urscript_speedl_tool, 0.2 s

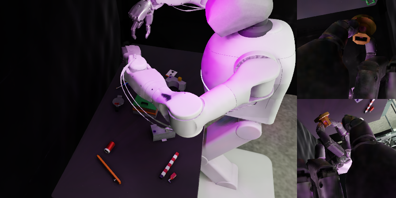R -42 627 1024, -4 94 -33, 93 16 34, 48, tips -54 -65 202, -51 -122 201, -28 -77 98, -6 -78 91, 12 -85 82. L -73 705 944, -11 80 59, -45 -57 69, 21, tips -46 82 195, -45 112 195, -26 79 99, -6 81 93, 13 87 83. Camera 994, 0 72 69, 100 0 0

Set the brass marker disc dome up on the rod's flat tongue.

speedl(in_tool([0.034, -0.104, 0.053, -0.25, -0.76, 0.46]), a=5) # right
rq_move(120) # right
set_thumb([0.000, 0.000, 0.000]) # right
set_index([0.000, 0.000, 0.000]) # right
set_middle([0.000, 0.000, 0.000]) # right
set_ring([0.000, 0.000, 0.000]) # right
set_little([0.000, 0.000, 0.000]) # right
speedl(in_tool([0.000, 0.000, 0.000, 0.00, 0.00, 0.00]), a=5) # left
rq_move(255) # left
set_thumb([0.000, 0.000, 0.000]) # left
set_index([0.000, 0.000, 0.000]) # left
set_middle([0.000, 0.000, 0.000]) # left
set_ring([0.000, 0.000, 0.000]) # left
set_little([0.000, 0.000, 0.000]) # left
